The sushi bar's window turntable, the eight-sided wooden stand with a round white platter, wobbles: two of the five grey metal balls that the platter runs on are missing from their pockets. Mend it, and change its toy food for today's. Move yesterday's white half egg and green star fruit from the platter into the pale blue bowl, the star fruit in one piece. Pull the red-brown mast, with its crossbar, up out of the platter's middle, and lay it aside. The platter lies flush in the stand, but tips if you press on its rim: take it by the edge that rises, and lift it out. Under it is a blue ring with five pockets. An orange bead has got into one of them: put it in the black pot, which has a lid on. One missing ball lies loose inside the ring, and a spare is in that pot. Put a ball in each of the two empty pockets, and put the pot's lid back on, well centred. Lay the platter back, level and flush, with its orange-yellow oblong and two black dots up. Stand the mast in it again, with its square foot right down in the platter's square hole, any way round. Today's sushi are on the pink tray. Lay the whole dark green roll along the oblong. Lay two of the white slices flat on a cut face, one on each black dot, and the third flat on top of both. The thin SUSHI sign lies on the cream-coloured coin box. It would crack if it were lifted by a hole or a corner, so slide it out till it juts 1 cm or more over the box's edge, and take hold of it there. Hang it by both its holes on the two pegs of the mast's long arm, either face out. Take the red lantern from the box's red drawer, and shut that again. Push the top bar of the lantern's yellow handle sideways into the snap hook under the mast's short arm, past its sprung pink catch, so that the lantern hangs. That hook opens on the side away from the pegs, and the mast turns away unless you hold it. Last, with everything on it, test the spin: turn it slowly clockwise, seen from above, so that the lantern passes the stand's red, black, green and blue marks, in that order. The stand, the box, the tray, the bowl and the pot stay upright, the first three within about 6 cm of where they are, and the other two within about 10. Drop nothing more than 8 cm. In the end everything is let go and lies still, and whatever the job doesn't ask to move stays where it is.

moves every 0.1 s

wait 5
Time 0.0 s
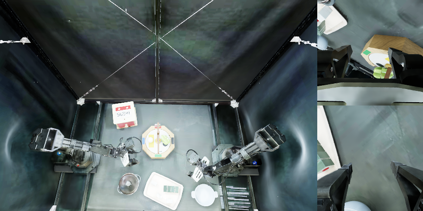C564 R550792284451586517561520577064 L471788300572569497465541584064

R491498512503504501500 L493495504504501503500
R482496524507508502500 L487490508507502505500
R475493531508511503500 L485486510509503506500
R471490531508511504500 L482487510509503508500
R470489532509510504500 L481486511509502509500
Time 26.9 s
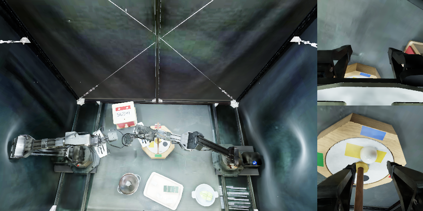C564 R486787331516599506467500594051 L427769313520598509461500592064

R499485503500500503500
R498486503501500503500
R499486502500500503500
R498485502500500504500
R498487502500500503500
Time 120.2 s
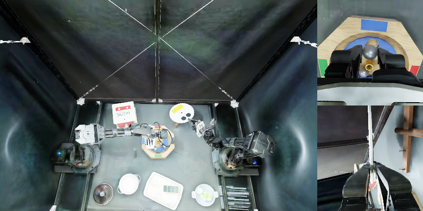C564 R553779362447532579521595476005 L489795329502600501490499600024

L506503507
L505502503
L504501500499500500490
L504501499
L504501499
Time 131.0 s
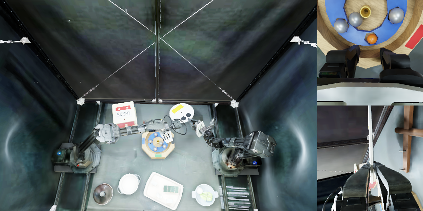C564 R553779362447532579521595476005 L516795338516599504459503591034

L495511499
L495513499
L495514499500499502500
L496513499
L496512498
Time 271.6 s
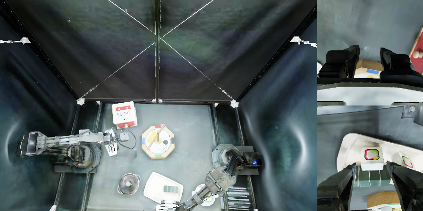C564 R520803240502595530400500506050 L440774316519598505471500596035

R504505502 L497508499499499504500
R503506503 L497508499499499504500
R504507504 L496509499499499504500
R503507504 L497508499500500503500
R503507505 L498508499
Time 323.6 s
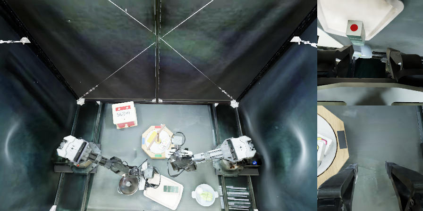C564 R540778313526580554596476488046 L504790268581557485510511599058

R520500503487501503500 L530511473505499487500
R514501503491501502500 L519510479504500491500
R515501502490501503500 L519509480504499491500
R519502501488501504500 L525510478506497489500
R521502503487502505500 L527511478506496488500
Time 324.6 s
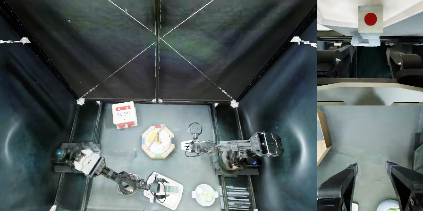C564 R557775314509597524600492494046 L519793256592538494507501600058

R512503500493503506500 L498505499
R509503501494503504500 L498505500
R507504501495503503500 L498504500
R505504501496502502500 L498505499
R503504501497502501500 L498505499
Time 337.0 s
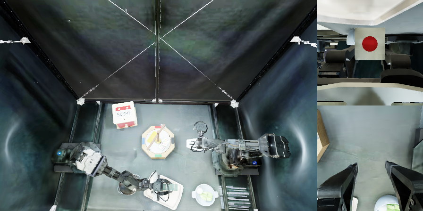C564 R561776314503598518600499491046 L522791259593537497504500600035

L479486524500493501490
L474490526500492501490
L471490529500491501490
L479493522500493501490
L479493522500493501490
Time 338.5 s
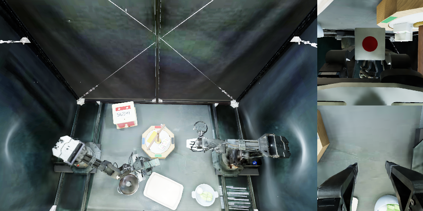C564 R561776314503598517600499491046 L495781293586538533465500594035

L485501540501485501490
L485502542501484501490
L488503537501486501490
L490504539501485501490
L492505542501483502490
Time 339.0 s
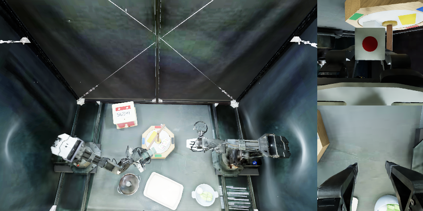C564 R561776314503598517600499491046 L490780308577538551445499584035

L494506538501485502490
L495505538501485501490
L496505540501483501490
L496506536501485501490
L496505536500484501490
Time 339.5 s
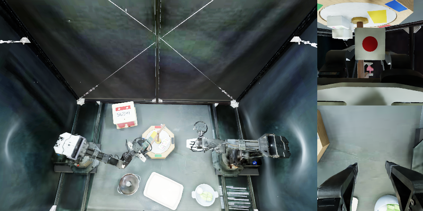C564 R561776314503598517600499491046 L487780324564538567428499569035

L496506536500484501490
L496506532500485501490
L501511526500489500490
L506514519500493500490
L507513514500495500490
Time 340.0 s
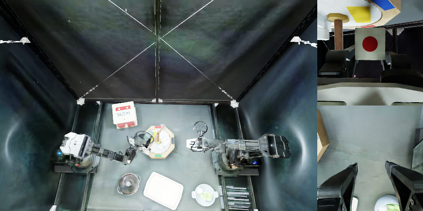C564 R561776314503598517600499491046 L487783335552538577417500556035

L508513509
L508512506
L507512504
L506512505
L506512505
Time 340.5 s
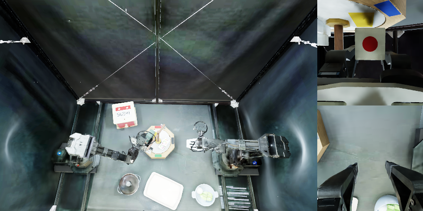C564 R561776314503598517600499491046 L490786336551537578416500555035

L505511505
L502508503
L499505502
L499504502
L499504501
L499504501
L499504501
L499505502
L499504502
L499505502
L499504501
L500503502
L500505502
L499505501
L499505501
L499505501
L499505501
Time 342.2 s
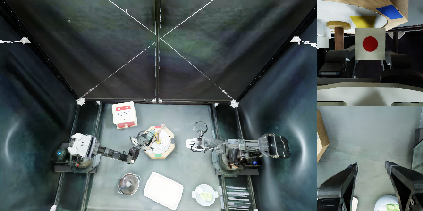C564 R561776314503598518600499491046 L491787336551537578416501554035

L500504502
L500504501
L500502501
L500502501
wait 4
L499501502
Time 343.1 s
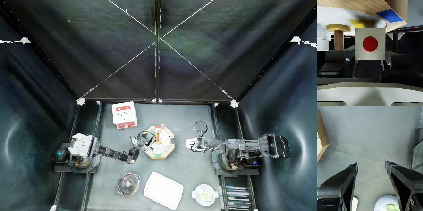C564 R561776314503598518600499491046 L490788337550538578416500554035

hold
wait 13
L506503502500501501490
L509506504
L510505505
L510505504
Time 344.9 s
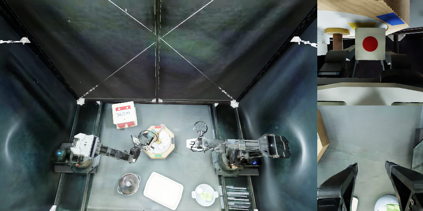C564 R561776314503598518600499491046 L492790338550538578416499555035

L510504502500500499490
L508503502
L506504501
L504505500
L503506500
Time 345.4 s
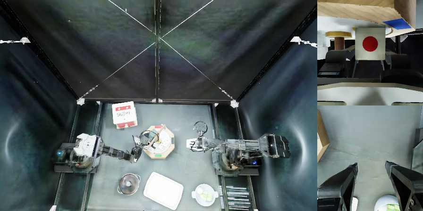C564 R561776314503598518600499491046 L494791339551537578416500555035

L502505500
L501505500
L501505500
L501505500
L500505500499499501514
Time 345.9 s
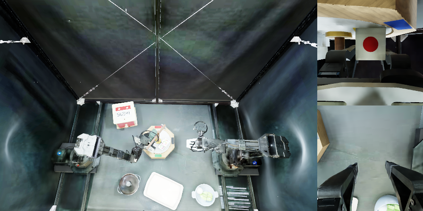C564 R561776314503598518600499491046 L494792339551537578416500555037

L501504500499499500509
L501503498499500500505
L501500497
L501500497
L501500498
L501499498
L501500498
L501500497
L501500497
L501500497
L501500497
L501500497
L501499498
L501499498
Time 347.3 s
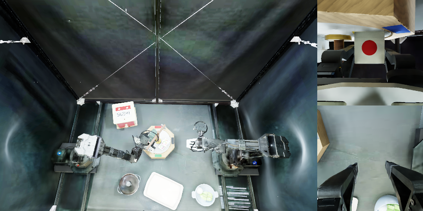C564 R561776314503598518600499491046 L493793339550538578416500554044

L502499498
L501500498
L502499498
L502498498
L502498498
L501499498
L502498498
L502499498
L502499498
L502499498
L502499498
L501499498
L502499498
L502499499
hold
L501498499
R501500499 L495494491
R501500500499499500500 L491488482501500500500
L487486477
L485486477
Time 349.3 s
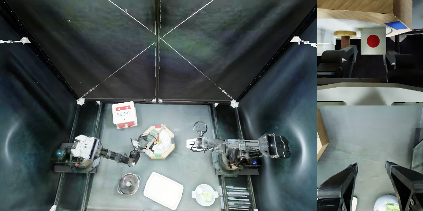C564 R561776314503599517600499492046 L491790332551538578416500555044

L483487479
L482487481
L477486495499503501504
L472484508497505501500
L476487518494507500500
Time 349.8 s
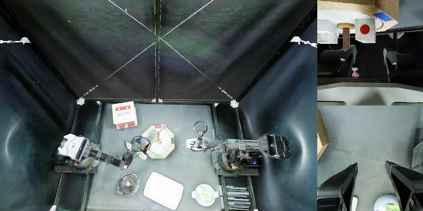C564 R561776314502599517600499492046 L483783327555540574419502559047

L483491520492509499500
L487494523490512499500
L488493525488514499500
R494497502499505500495 L487493530486514500500
R487493504499510500495 L486492533485513501500
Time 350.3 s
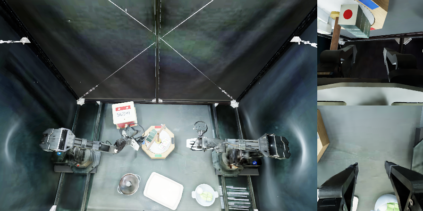C564 R561775314503599516599499489043 L478779338569549553432517571047

R482491505499512500500 L486491535487514505500
R481490505499512500500 L487489536490515508500
R486492503500508500500 L492491525494511507500
R486492503500508500500 L492493526494511507500
R484491503499509500500 L491496528493515510500
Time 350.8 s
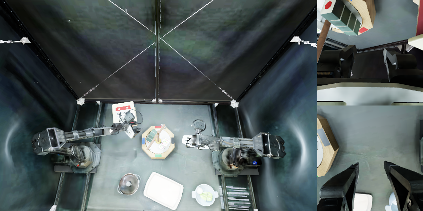C564 R555772316506599514597498475041 L473776349571563531446522581047

R482489504499511500500 L489496533493515512500
R481488505499512501500 L488497531494513515500
R481488505500512501500 L491497525496513516500
R480488505500512501500 L491499523498514517500
R480488505499511501500 L490498525498512517500
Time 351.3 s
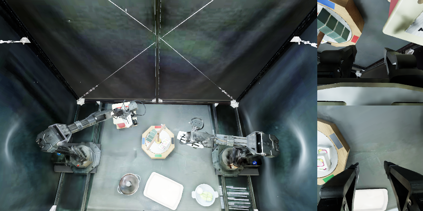C564 R548768318507599512591498458041 L469774360559580511460517590047

R481488506499511501500 L490498525497511517500
R481488505499512501500 L491499525497510517500
R480488505500512501500 L491499524497510517500
R480488505499511502500 L493498521498509518500
R480487506499511502500 L494498519499509518500
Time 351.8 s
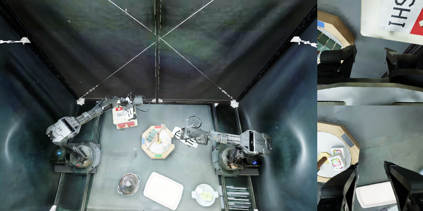C564 R540763320508599509582498443041 L464774368536593500473511596047

R480486506500512502500 L493498519499508519500
R480487505500512501500 L494498518500506519500
R480487505499512502500 L495498517500505520500
R480486505499512502500 L495498516501505520500
R480486505499512502500 L495497516501504520500
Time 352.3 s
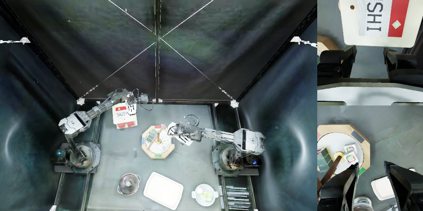C564 R532759322508599506571499430041 L461774376505600497480504598047

R480486505500511502500 L495497516502503519500
R480486505500511502500 L497504512502502514500
R480486506499511503500 L499511508501501509500
R481487505499511503500 L501508505501500504500
R482486505499510503500 L502502502
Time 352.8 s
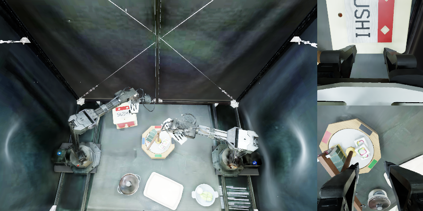C564 R524754325506600504559500419041 L459778379488599499482499598047

R482487505500510503500 L502498501
R483487505500510503500 L503497501
R484488504499509502500 L503497501
R486489503499507502500 L503497501
R490491502500505502500 L503497501
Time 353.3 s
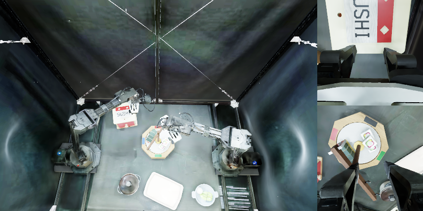C564 R518750326504600502548500412041 L459778380487599499482499598047

R492491502500505502500 L502498500
R493492502500505502500 L503498500
R493492502500504502500 L502497501
R493493502500504502500 L503498501
R494494501500503502500 L503497500
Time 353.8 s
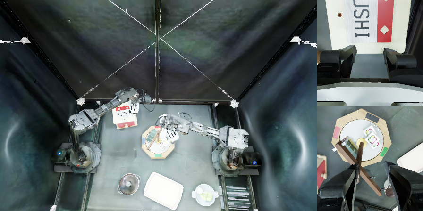C564 R515749327503600502543500410041 L459778380487599499482499598047

R496495500 L501498500
R498497498501501500500 L499499499499499500500
R499497498 L499498499
R498496498 L499499499
R498495499
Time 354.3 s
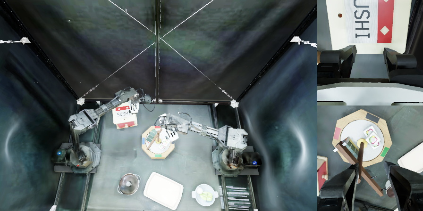C564 R515749327504600502542500409041 L459778379487599499482499598047

R498496498 L500498499
R499496498
R499495498
R499495498
R499496498
R498496498
R499495498
R498495498
R499496498
R499496498
R499496498
R499495498
R498496498
R498495498
R499496498
R499496498
R498495498
R499496498
R499496498
R499495498
R499496498
R498496498
R490491499500504503500
R482487498499507504500 L501499500500501500500
R485489499499506503500
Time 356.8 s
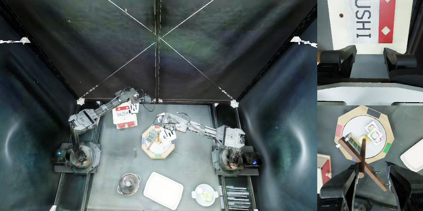C564 R512747328502600501537501407041 L459778379487599498481500598047

R485490501499507503500
R485491501499507503500
R486490502499507503500
R488491503500507502500
R490491504500506502500
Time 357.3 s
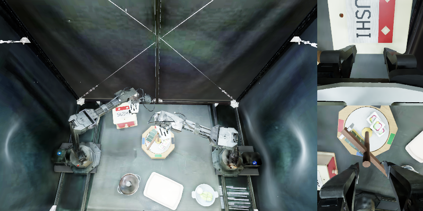C564 R506745329500600500528500404041 L459777379487599498481500598047

R492492503500505502500
R493492503500504502500
R494492502500504502500
R496493500500503502500
R498495501 L498502500
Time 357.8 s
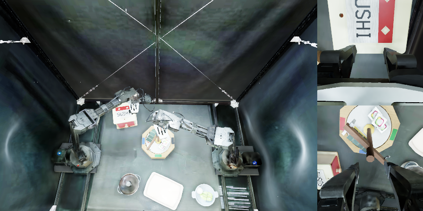C564 R503745330499600500524500403041 L459777379487599498482500598047

R500498500500501501500 L498503500
R500498500 L498503499
R501498500 L498503498
R500497500 L497502498
R500497499 L497502499
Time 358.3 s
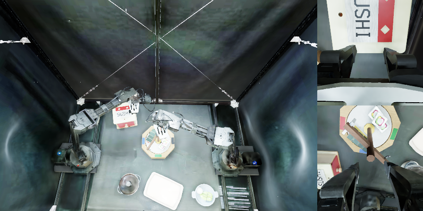C564 R503745330499600500524500403041 L459778379488599498482499598047

R500498499 L497502498
R501496499 L497502498
R501496500 L498502498
R501497500 L497502499
R501496499 L498502498
R501496499 L497502498
R501496499 L497502498
R501496500 L497502498
R501497500 L497502498
R501497500 L497502498
R501496500 L497502499
R501497500 L497502498
R501496499 L497502498
R501496499 L497502499
R501496499 L498502498
R501496499 L498502498
R501497499 L498502498
R501496500 L497502498
R500496499 L497502498
R500496499 L498502498
R501496500 L498502498
R501496500 L497502498
R500496499 L497502498
R500496499 L497503498
R500496500 L498502498
R501496499 L498502498
R501496499 L498502498
R500497499 L497502498
R501497499 L497502499
R501497500 L498502498
R500496500 L498502498
R500496499 L498502498
R500496499 L497502499
R500496500 L497502499
R500496500 L497502498
R500497499 L497502498
R500496500 L497505498499499502500
R500497500 L496508498498499502500
R500497500 L496511497498499503500
R500497499 L496513497498499503500
R501497499 L496515498498499502500
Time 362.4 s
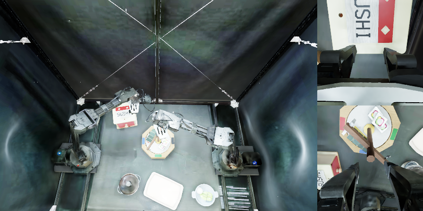C564 R503745330499600500523500403041 L459778379487599498482500598047

R500497499 L496517498
R501497499 L496517498498499502500
R500496499 L496515498498499503500
R501496499 L496515498498499503500
R500496500 L496516498
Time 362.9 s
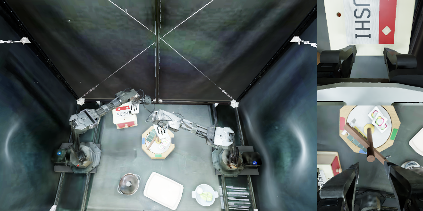C564 R503745330499600500523500403041 L459781379487599498482500598047

R500497499 L496515498499499502500
R500497499 L496516498
R501496500 L495516498499498502500
R500496500 L495514498498498503500
R501497500 L496516498498499503500
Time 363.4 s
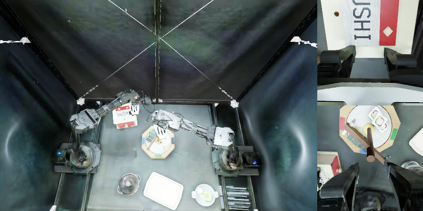C564 R503745330499600500523500403041 L459783379487599498482500598047

R501497499 L496516498498499502500
R500496500 L500500500500500500500
R500496499
R500496500
R500496500
R501498499 L496502500
R502500498500502501500 L494504500
R502504499 L489503500
R502506498500502502500 L483504499
R502505499501502502500 L479504498
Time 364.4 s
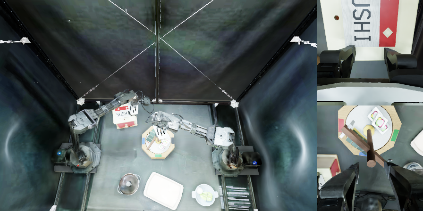C564 R503750330500600500521499402041 L457783379488599499482499598047

R502503499501503502500 L477504499
R502503499501503502500 L477505497
R502503499501502502500 L478505497
R503498498 L478504497
R502493498 L478505496
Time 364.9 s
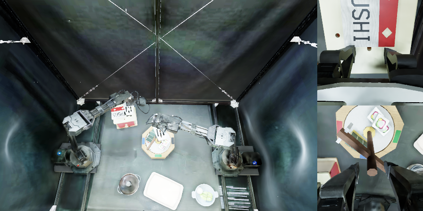C564 R503755330500600500519499402041 L450783378488599499482499598047

R502490498501500502460 L478505496
R502491499501500502460 L479505496
R502490498501500502474 L484506497
R502491498501500502487 L490505498
R502491498501500502487 L496498498
